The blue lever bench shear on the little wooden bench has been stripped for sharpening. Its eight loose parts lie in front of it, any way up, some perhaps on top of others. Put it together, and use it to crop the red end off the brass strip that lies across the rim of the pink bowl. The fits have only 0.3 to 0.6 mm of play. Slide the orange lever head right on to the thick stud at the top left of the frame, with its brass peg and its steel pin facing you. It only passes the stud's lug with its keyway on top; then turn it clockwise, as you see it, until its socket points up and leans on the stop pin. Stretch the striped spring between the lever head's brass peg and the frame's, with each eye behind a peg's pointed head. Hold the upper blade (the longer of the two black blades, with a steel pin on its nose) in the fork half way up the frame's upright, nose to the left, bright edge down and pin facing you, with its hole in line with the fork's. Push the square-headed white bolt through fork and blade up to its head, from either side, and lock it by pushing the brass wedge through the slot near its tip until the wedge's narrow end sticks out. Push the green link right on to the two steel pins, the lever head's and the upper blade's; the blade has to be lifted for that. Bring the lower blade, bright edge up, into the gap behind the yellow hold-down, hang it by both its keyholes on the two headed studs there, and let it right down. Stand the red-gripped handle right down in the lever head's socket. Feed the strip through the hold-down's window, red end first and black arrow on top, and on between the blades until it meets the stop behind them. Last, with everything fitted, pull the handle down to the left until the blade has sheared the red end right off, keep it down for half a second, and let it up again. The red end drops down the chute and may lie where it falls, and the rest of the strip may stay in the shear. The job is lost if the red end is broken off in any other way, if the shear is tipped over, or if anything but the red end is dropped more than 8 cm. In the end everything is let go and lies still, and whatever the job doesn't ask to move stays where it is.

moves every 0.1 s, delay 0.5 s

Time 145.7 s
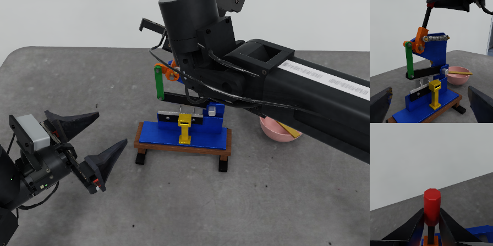C548 R502576373496531595592538491014 L468602340574499568568500426080

R499502500
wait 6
R501499500
R503497500501501500490
R502497500501501500514
R502497500501501500514
R503497500501501500511
R505495500501503499500
R506494501502503499500
R506493501502503499500
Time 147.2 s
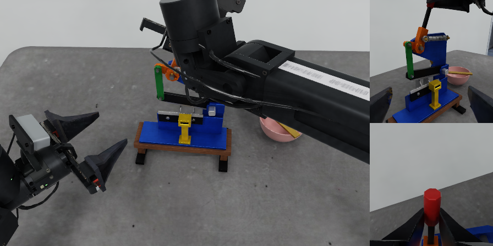C548 R502576373496531595592538491016 L468602340574499568568500426080

R505493501502503500500
R504492491
R503491481
R502491475
R502493475
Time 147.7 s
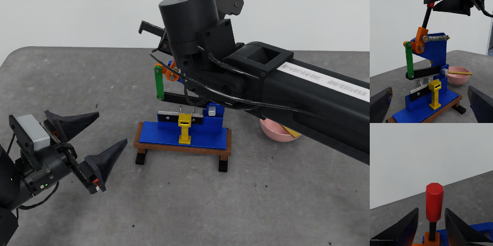C548 R502577373495532595592538492027 L468602340574499568568500426080

R521518488495494494500
R539541500490486489500
R548550508488482487500
R543548507489480488500
R540547506490479488500
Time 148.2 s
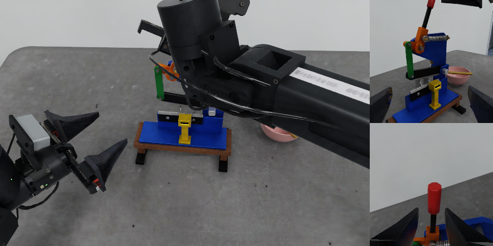C548 R503572365496530595592539491027 L468602340574499568568500426080

R540548506490478488500
R541548506490478488500
R541547505490478488500
R541549505490478487500
R542552504489478487500
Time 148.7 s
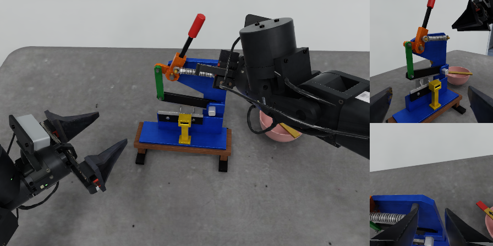C548 R523593367484547587597523505027 L468602340574499568568500426080

R543552503489478487500
R543549504489478488500
R524528502494485493500
R505509498498492498500
R494497499501495501500
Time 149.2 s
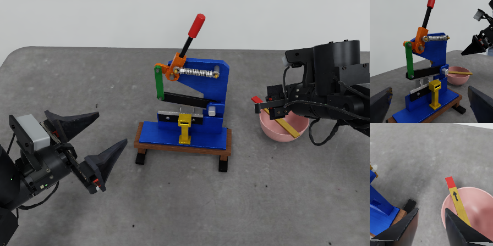C548 R548620371471569567594506535027 L468602340574499568568500426080

R495497500501497501500
R497498500
R497498500
R497498500
R498499499
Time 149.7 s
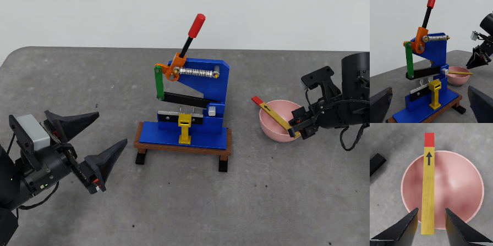C548 R560633372469578554586500550027 L468602340574499568568500426080

hold
hold
hold
hold
R494514510500501500500
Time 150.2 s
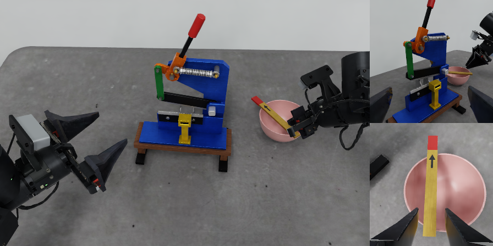C548 R559632372467578554585500552027 L468602340574499568568500426080

R488527520500502500500
R491525519
R497513514501503499500
R500504510502502499500
R500504507
R502503504
R502502503
R502501503
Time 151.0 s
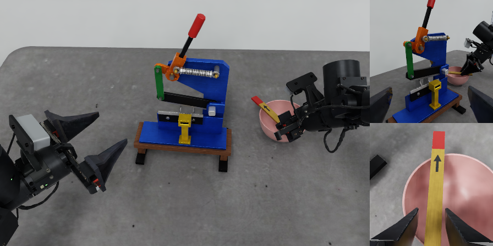C548 R555640377467578553586501552027 L468602340574499568568500426080

R503501503
R502501503
R502501501
hold
R501501501500501500472
R501501500500501500472
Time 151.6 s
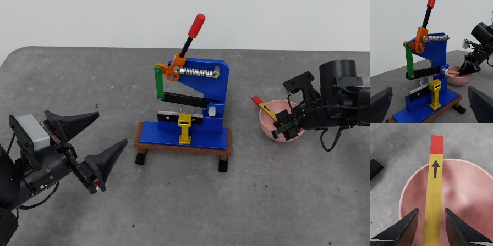C548 R555641378467578554586500552027 L468602340574499568568500426080

R500501500500500500485
R500501500499500500485
R500500500500500500485
hold
hold
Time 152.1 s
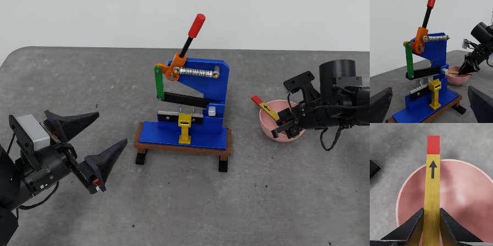C548 R555641379468577555586500551016 L468602340574499568568500426080

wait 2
R500480499 L475500495
R501461499 L450501490
R482464480501507501490 L466502490
R463478461502513501490 L493503493498503500500
R455491446500517502490 L502503497
R460491445501519502490 L500503499
R468487449503522502490
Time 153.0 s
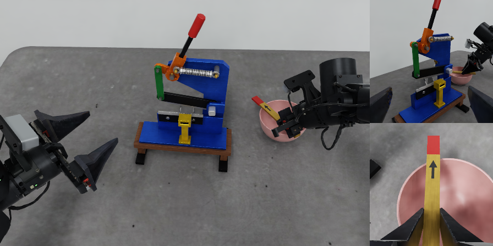C548 R555636378469579553586500550016 L457601340572498570570501428080

R467487449503522502490
R461490453502521502490
R456491458502521501490
R448491470502520501490
R443490481502520502490
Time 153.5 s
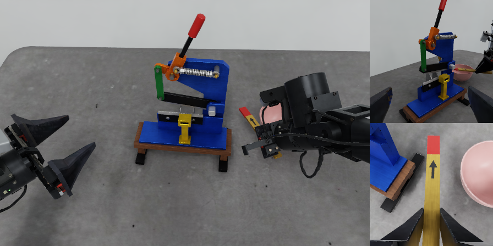C548 R537630353482578559596499530016 L455601338573499568568500427080

R440491489503518501490
R439491492503517500490
R468493508503512500490
R498495522502507499490
R511494521502504498490
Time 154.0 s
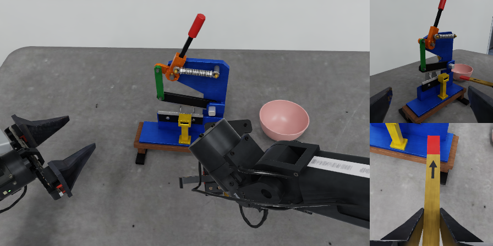C548 R510627333497578562600500504016 L455602338574499568568499426080

R505495510502501498490
R500496502
R500496502
R501496502
R501496502
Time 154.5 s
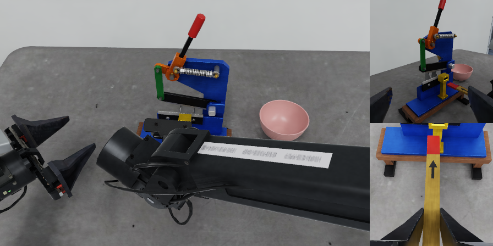C548 R495626335506578562599501490016 L455602338574499568568499426080

R502497502
R502498502
R501498501
hold
hold
hold
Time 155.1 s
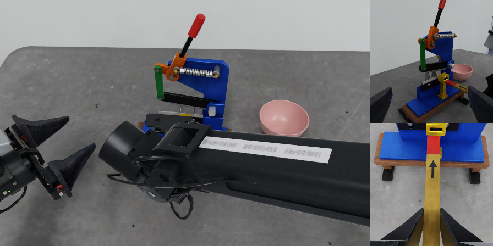C548 R495625337506577563599500490016 L455602338574499568568499426080

hold
R501501502501500500490
R501501503
R501500503
R501500502
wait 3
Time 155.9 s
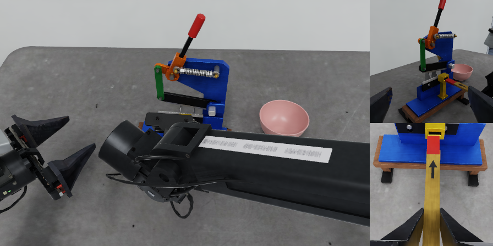C548 R495625337507576564600500490016 L455602338574499568568499426080

hold
hold
hold
hold
R500499501501500501490
R501498501
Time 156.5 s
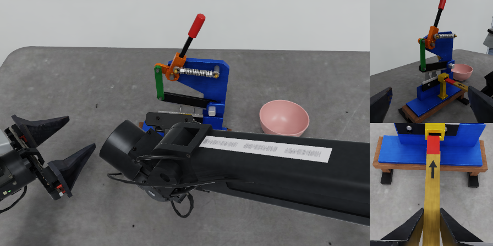C548 R495625338507576564599500490016 L455602338574499568568499426080

R501498501
hold
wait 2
R500499500
R500499501
R499500501
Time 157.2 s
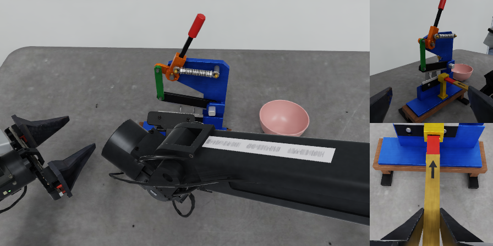C548 R496625338506576565599500490016 L455602338574499568568499426080

R499500502
R499500502
R500500502
R499500504
R499501506
R500501508
R500502508
R499502506
R499502506500501501490
R500503507
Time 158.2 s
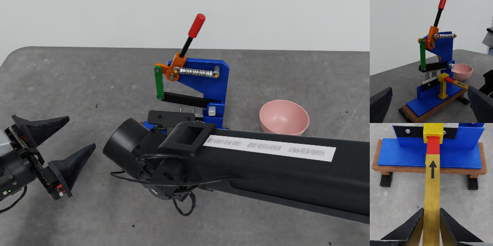C548 R496625339506576565600500490016 L455602338574499568568499426080

R500503507
R500502506
R500502506
R500502507
R500502507
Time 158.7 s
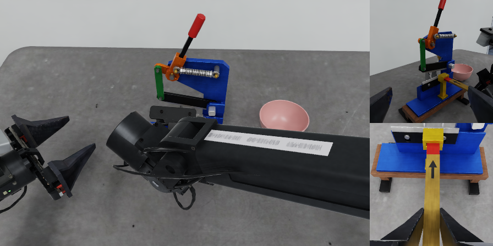C548 R496625342506575566599501489016 L455602338574499568568499426080

R500502507
R500502507
R500502507
R501502510
R500502510
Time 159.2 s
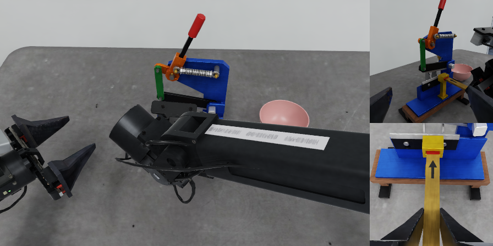C548 R497625345506575566599501489016 L455602338574499568568499426080

R500500500500500500490
hold
hold
hold
R500501500
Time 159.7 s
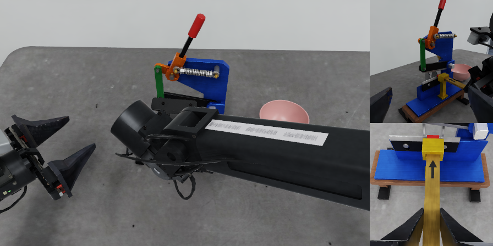C548 R497625346506576564599500490016 L455602338574499568568499426080

R499502499500500500490
R498503498
R498503498499500501490
R499503501
R500503504
R500503503
R500502506
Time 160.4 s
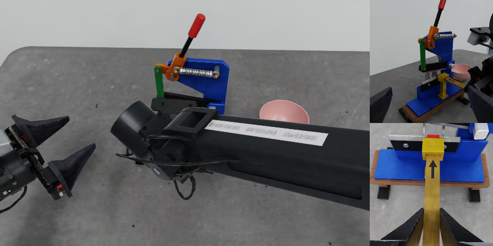C548 R497625346506576565599500490016 L455602338574499568568499426080

R500502509
R500502509
R500500500
R500500500500500500490
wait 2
R500501500
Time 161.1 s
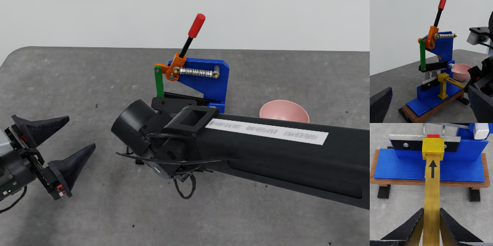C548 R497625346506577564600500490016 L455602338574499568568499426080

R500501499
R500502498499500500490
R500502498
R500502501
R501502503499501501490
R501502503
R501502506
R501502509
R501502509
R500500500500500500490
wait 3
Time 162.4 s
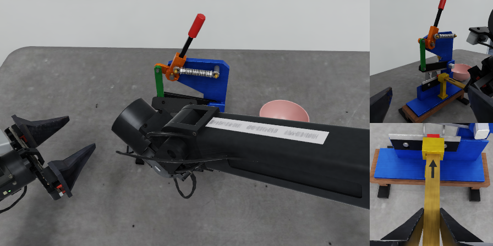C548 R497625346506577563600500490016 L455602338574499568568499426080

R500502500
R499503499500500501490
R499503498
R498504497498500501490
R499503500
R500503503
R500503503
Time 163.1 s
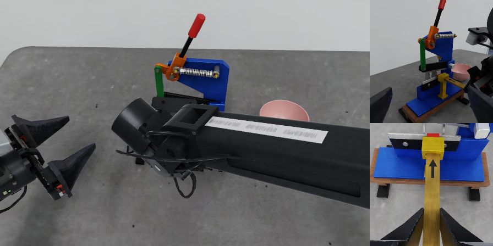C548 R497626346506577563600500490016 L455602338574499568568499426080

R500503505
R500503508
R500503509
R501502509
R501502504
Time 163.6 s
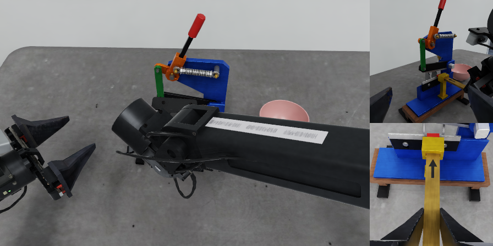C548 R497625346506577563600500490016 L455602338574499568568499426080

R500501504
R501501505
R501501506
R501501505
R501501505
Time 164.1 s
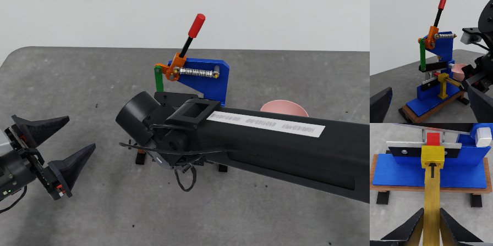C548 R497626350505577563599501490016 L455602338574499568568499426080

R501500506
R501500505
R501501504
R501501504
R501501505499501500490
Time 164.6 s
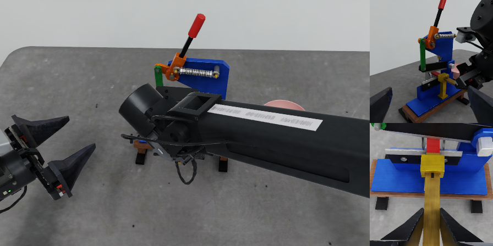C548 R498626353505578563600501490016 L455602338574499568568499426080

R501501506
R501501503
R500501503
R500501503
R501501503
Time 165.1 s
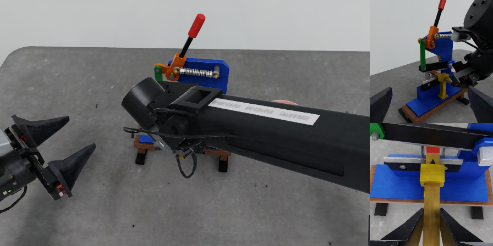C548 R498625356505578563599501490016 L455602338574499568568499426080

R501501503
R500501503
R500501503
R500501503
R500501503500500501514
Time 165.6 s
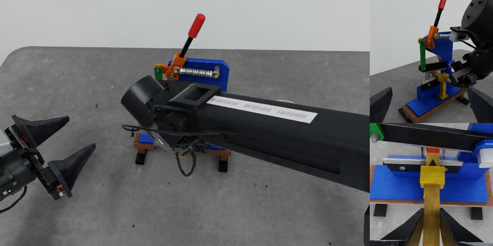C548 R498625356506578562600500490016 L455602338574499568568499426080

R500501503500500501512
R500501502500500501509
R497502495
R496502494
R498502495
R498494490
R498486485
R498479482
R499476484
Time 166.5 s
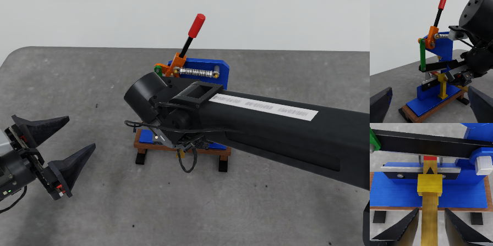C548 R498625357506577563599501489026 L455602338574499568568499426080

R520477487513489505513
R540478489526476509513
R544471496534469514520 L524485513503490505488
R538467499537466515515 L548470527505479510488
R536467495538464514521 L554462537507470513480
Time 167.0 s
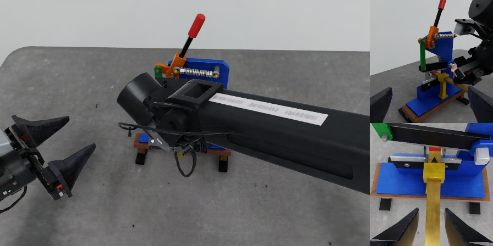C548 R497620351505578562600501491026 L455602338574499568568499426080

R537465492538463513515 L549466539506467514486
R536464488539462512520 L549467538506467514480
R537464484539461512514 L550465537507468514486
R518473485527473507507 L550464535507468514479
R500480487515486502500 L550464534506469515486
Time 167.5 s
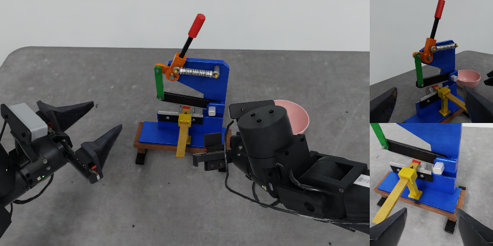C548 R521613346462543582592513536059 L473591345561501579579509439063

R495490492505495501500 L528480520503480510493
R499497497 L505497506501491506500
R499498497 L496501501500496502500
R499498497
R499499498
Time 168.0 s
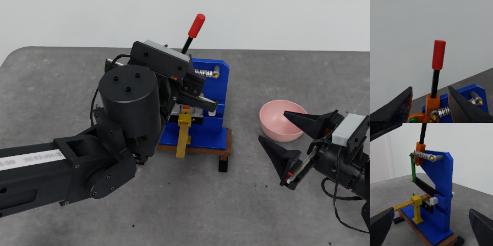C548 R535602342425501566566501575079 L502573363517499599593532484031

hold
hold
hold
hold
hold
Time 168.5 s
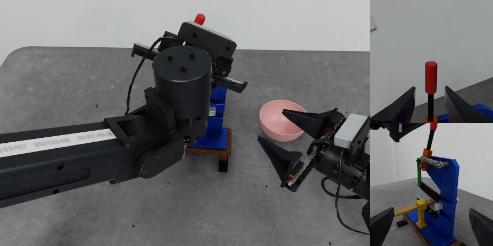C548 R535602342425500566566501575079 L503573364509499600592537492031

hold
L501499511
L503499522500500501500
L502502522
L502503515
L502502508
L501501506
L500502504
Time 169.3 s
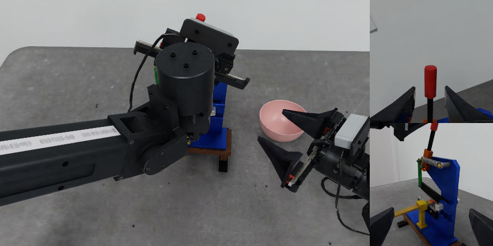C548 R535602342425500566566501575079 L504572368508498600593537493031

L500502502
L500502501
L500502501
L500502501
L500502501
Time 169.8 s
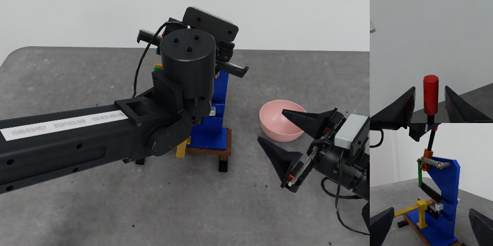C548 R535602342425500566566501575079 L504572372508499600592537493031

hold
L500501500500500500470
L500501500500500500470
L500501500500500500484
L500500500500500500487
L500501500500500500487
